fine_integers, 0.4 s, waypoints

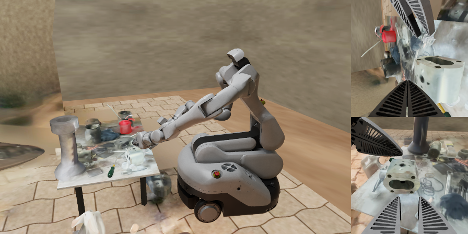R 527 -86 79, 74 34 -58, 42 -91 0, 41. L 622 -6 145, 50 -73 -46, -15 45 -88, 0. Base. Camera 532 1506 863, -11 -93 -34, -99 11 0
52690,-8584,7895,-25654,-5633,-13291,4104,62180,-575,14480,-5634,23359,-13718,0,0,0,0

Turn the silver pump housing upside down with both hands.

52029,-6201,6407,-25839,-5132,-13416,4185,65451,476,13953,-4489,24275,-12934,0,-39,-63,10
